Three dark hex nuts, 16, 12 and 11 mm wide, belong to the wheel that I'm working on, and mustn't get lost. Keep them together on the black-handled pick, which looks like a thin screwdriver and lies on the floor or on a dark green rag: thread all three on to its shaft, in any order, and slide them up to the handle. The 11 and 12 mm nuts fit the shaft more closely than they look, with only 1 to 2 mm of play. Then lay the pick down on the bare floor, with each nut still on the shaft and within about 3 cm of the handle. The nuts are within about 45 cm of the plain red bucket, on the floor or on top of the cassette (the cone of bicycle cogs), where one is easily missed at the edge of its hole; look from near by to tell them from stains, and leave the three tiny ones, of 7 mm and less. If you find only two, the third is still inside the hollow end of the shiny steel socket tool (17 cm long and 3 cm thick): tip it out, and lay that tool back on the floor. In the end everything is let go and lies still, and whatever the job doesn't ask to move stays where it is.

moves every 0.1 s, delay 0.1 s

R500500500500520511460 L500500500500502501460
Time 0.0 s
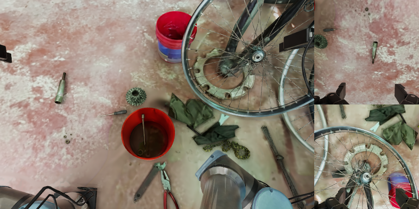C565 R592590333498588547400501494087 L404591321497589546400501492087

R500500500499540522460 L500500500500504502460
R500500500499559532460 L500500500500506503460
R500500500498571538490 L500500500500507503490
R500500500498578542460 L500500500500507504468
R500500500498581543474 L500500500500507504482
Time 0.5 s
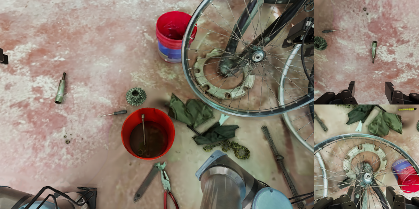C565 R592590333498588548409478536053 L404591321497589546400498497052

R500500500498583544487 L500500500500507504493
R500500500498585546487 L500500500500508504493
R500499500498587547500 L500500500499508504500
R500499500498589548500 L500500500499508504500
R500499500498591549500 L500500500499508504500
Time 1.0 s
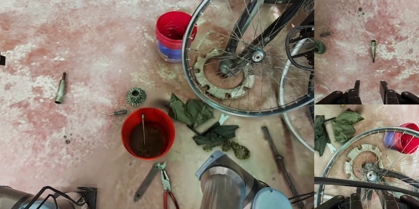C565 R592590333498588547476454585034 L404591321497589546400494504040

R500499500498593550500 L500500500500507504500
R500499500498595551500 L500500500500507504500
R500499500498597552500 L500500500500507504500
R500499500498578542500 L499500500500506503500
R500499500499560532500 L499500500500504502500
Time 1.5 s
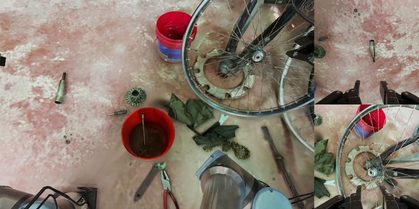C565 R592590333498588547561464571034 L404591321497589546401490512040

R500500500499542523500
R500500500500525513500
R500500500500513507500 L500503503499500500500
R500500500500506503500 L500510511497499500500
R500500500500503501500 L501522524493498501500
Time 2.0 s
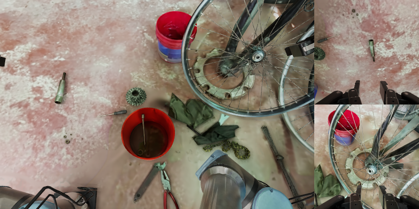C565 R592590333498588547591482538034 L404591321497589546402489515040

L500536538488497501500
L498553552484495500500
L495572562479493500500
L491590569476492499500
L486608571473491498500
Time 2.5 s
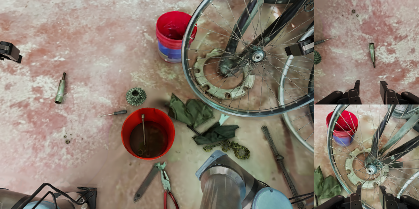C565 R592590333498588547592483536034 L404601331495593536401490513040

L487588554479493499500
L483600551478492498500
L479610545478491497500
L475625542476490497500
L479601531481492497500
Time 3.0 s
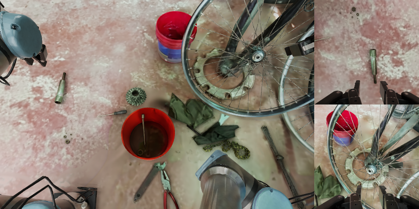C565 R592590333498588547592482536034 L399633351495599509400494506040

L478605524481492497500
L478604517482492497500
L478604511482492497500
L479595506484493497500
L484575503488494497500
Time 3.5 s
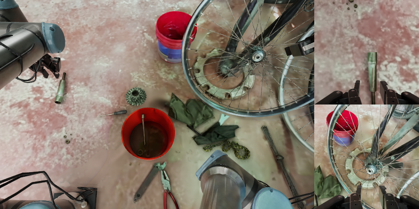C565 R592590333498588547592482536034 L393663358498599490400498499040

L489550501492496498500
L494529500495498499500
L497515500
L499507500
L499503500
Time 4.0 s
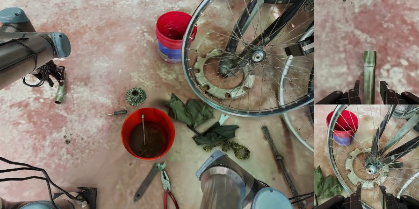C565 R592590333498588547592482536034 L389681359501598479400500495040

hold
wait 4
L500509500
L500526498
L500534497
L500531496
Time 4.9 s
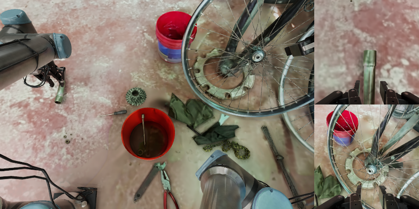C565 R592590333498588547592482536034 L389684359501598479400500495040

L500522497
L500513498
L500507498
L500504499
L500502499
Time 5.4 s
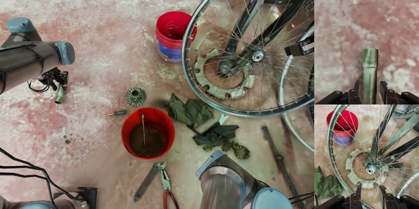C565 R592590333498588547592482536034 L389690358501598479400500495040

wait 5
L500500500
L500501500
hold
L500502500
L500502500
L500503500
L500503500
L500502500
hold
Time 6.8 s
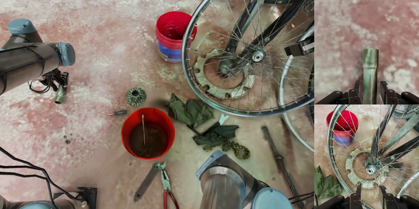C565 R592590333498588547592482536034 L389691358501598479400500495040

hold
hold
L500500500500500500460
L500500500500500500460
L500500500500500500460
hold
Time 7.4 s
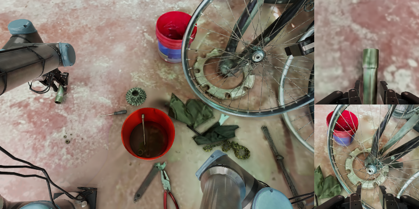C565 R592590333498588547592482536034 L389691358501598479400500495033

L500500500500500500474
L500500500500500500474
L500500500500500500474
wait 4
L500488501
L499475501
L499453501
L499433502
L500442502
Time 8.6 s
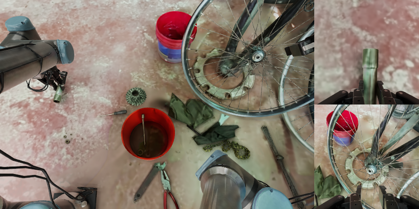C565 R592590333498588547592482536034 L389688357501598478400500495026

L500457501
L500474501
L500486501
L500492501
L500495501
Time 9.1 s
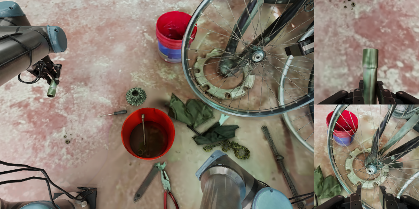C565 R592590333498588547592482536034 L389675358501598479400500495026

L500496501
L500498501
hold
hold
L498503499501498500490
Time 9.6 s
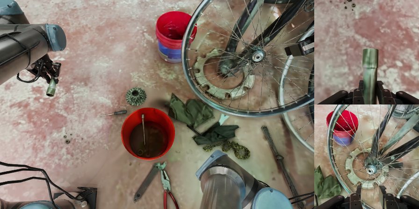C565 R592590333498588547592482536034 L389674358501598479400500495026

L493507495502491502490
L486513490505481503490
L479519482508470505490
L472523476510460506490
L468526471512453506490
L467526467513450506490
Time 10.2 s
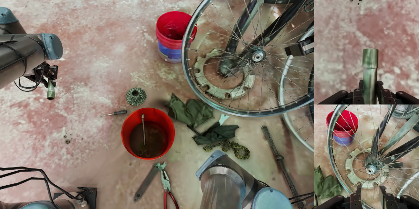C565 R592590333498588547592482536034 L384677355501599485404497473026

L468524466512451505490
L472520468511456503490
L479515474508466502490
L486510482506477501490
L492507489503486501490
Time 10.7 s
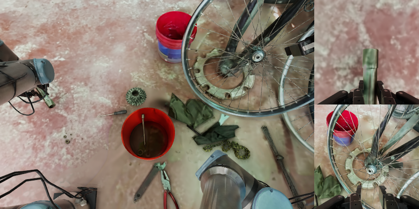C565 R592590333498588547592482536034 L376683346500600497425498434026

L496504494502493500490
L499503497501497500490
L499502498
L500502498
hold
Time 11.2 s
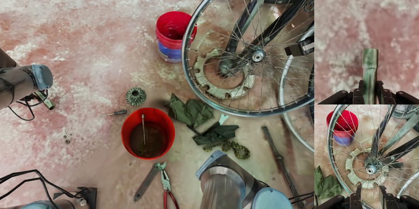C565 R592590333498588547592482536034 L374685344500600500433500426026

hold
hold
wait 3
L501495500505500506490
L503490498510500512490
L504486497516500518490
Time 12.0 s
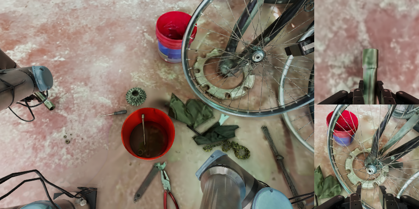C565 R592590333498588547592482536034 L374685343499600501433500426026

L505484496519500521490
L506483495521500523490
L507482494522500524490
L508483493522500524490
L509483492523499524490
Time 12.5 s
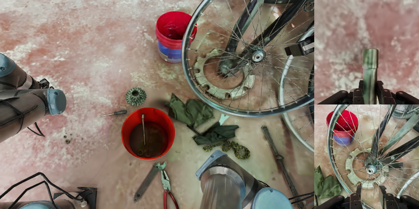C565 R592590333498588547592482536034 L375681342480596518433500426026

L510484491523499524490
L511485490523500524490
L509488491518500519490
L507490493514500515490
L505493495510500510490
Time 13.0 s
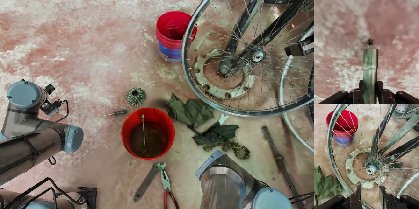C565 R592590333498588547592482536034 L378677340457582538433500426026

L504495497508500508490
L503496497506500506490
L503497498505500506490
L502498498505500505490
L502498498505500505490
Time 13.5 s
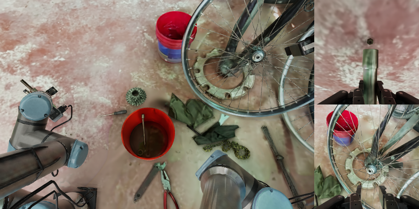C565 R592590333498588547592482536034 L380675338449573546433500426026

L502498498504500505490
L502498498504500505490
L502498498503500504490
L502499499502500503490
hold
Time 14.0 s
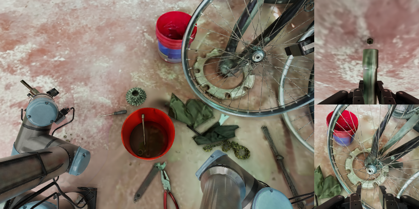C565 R592590333498588547592482536034 L381674338446569549433500426026

hold
hold
hold
hold
hold
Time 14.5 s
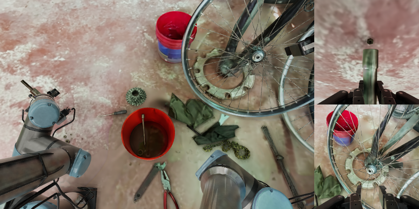C565 R592590333498588547592482536034 L381674338445567549433500426026

hold
L501501503497502498490
L502503507494504497490
L504504510491507495490
L505504512489508494490
L506504516486511493490
L507503518483513492490
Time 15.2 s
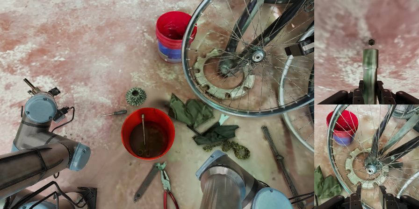C565 R592590333498588547592482536034 L382675339448571548430497428026

L506502517485512492490
L507501518483513491490
L507500519482514491490
L506499516484511492490
L507499517483513491490
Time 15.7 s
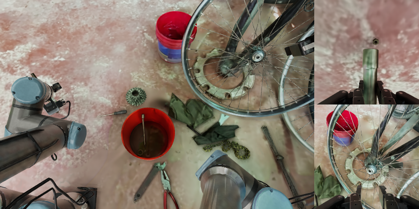C565 R592590333498588547592482536034 L384676345462583539420492440026

L507499517481514490490
L507501518479516489490
L508502519477517489490
L508505519476518488490
L507508518475518488490
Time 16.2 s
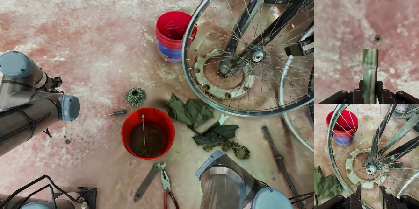C565 R592590333498588547592482536034 L386677350474592528412489453026

L505507513481514490490
L504509511483513491490
L504510509484512492490
L504511509485511492490
L503509507488509494490
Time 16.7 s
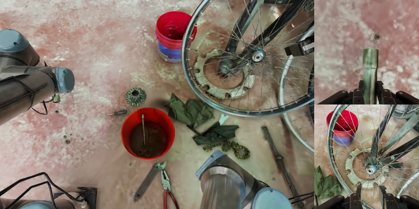C565 R592590333498588547592482536034 L388679354487599510405490470026

L503510506489508494490
L502510505490507495490
L502510504491506495490
L501510504491506496490
L501510503492506496490
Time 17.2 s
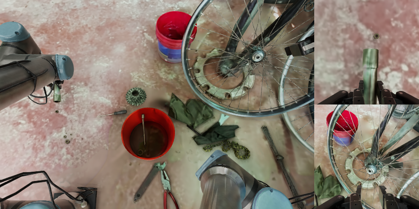C565 R592590333498588547592482536034 L389683356494600497402493481026

L501509503493505496490
L501507503494504497490
L501506502495504497490
L501506502495503497490
L501506501496503497490
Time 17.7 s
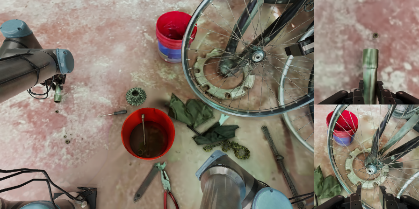C565 R592590333498588547592482536034 L389686357497599490401495486026

L500505501496503498490
L500505501496503498490
L500504501496503498490
L500504501497502498490
L500504501497502498490
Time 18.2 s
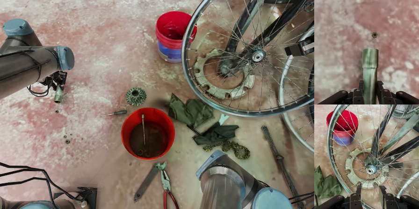C565 R592590333498588547592482536034 L389687357498599486401497490026

L500504501497502498490
L500504501497502498490
L500503501497502498490
L500503500497502498490
L500503500497502498490
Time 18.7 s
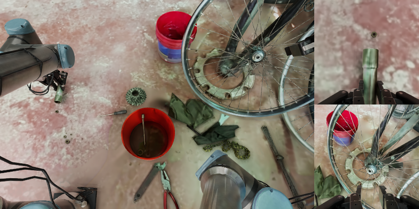C565 R592590333498588547592482536034 L389689357499599483400498492026

L501503500498502498490
L501503501498502498490
L501503501498502499490
L500502501
hold
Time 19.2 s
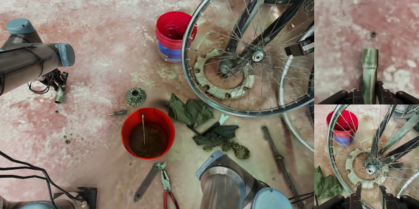C565 R592590333498588547592482536034 L389690357501598481400499494026

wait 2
L500500500
L500501500
hold
L500502500
L500502500
L500502500
L500502500
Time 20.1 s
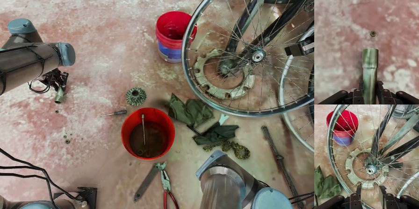C565 R592590333498588547592482536034 L389690358501598479400500495026

L500503499
L500503499
L500503499
L500502499
L500502500
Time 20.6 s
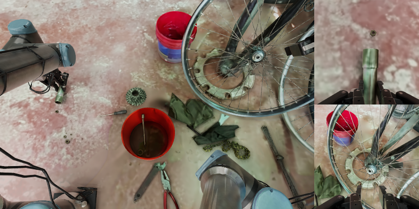C565 R592590333498588547592482536034 L389691358501598480400500495026

L500500500
hold
L500499500
L500498499
L500497499
L500497499
L500497499500500500514
L500497500500500500514
L500497500500500500514
L500498500500500500514
L500499500500500500508
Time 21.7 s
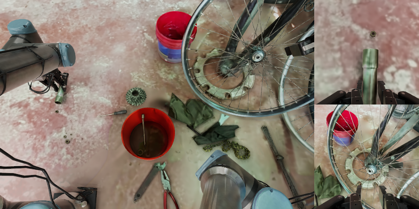C565 R592590333498588547592482536034 L389691357501598479400500495036

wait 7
L500483504
L500466507
L500449510
L500438513
L500450510
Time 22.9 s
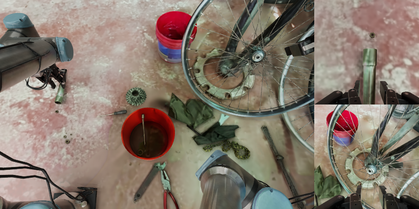C565 R592590333498588547592482536034 L389686359501598479400500495040

L500464507
L500479503
L500489501
L500495500
L500497500
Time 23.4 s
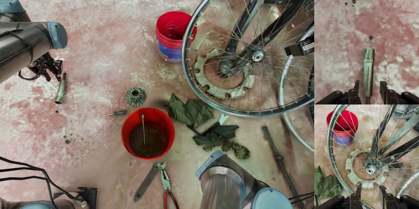C565 R592590333498588547592482536034 L389674361501598479400500495040

hold
hold
hold
hold
hold
L500501500500520496483
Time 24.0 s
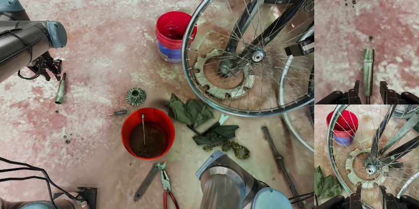C565 R592590333498588547592482536034 L389673361501598479400500495040

L500501500501540492483
L500501500501559488483
L500501500501571485490
L500501500500578484500
L500501500500581483500
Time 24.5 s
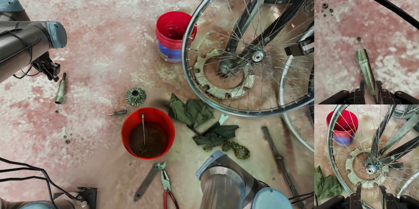C565 R592590333498588547592482536034 L389673361501598480405507529023

L500501500500582483500
L500501500500583483500
L501501500500583483500
L501501500500583483500
L501501500500583483500
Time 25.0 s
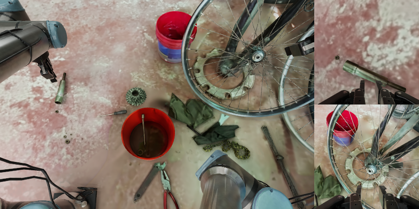C565 R592590333498588547592482536034 L389673361501598480462519590023

L500501500500583483500
L500501500501583483500
L500501500501583483500
L500501499501563487500
L500501499500543491500
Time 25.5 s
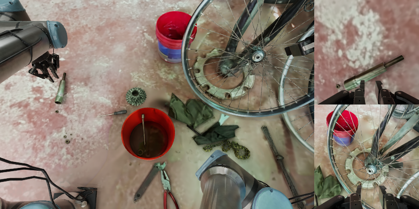C565 R592590333498588547592482536034 L389673361501598480555516582023

L500501499500524495500
L500501499500512498500
L500501499500506499500
hold
hold
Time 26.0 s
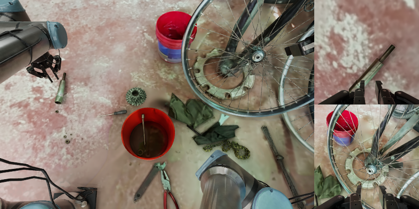C565 R592590333498588547592482536034 L389673361501598480577512563023

hold
hold
R496502502499498500500
R484509506498493499500
R466518512495487498500
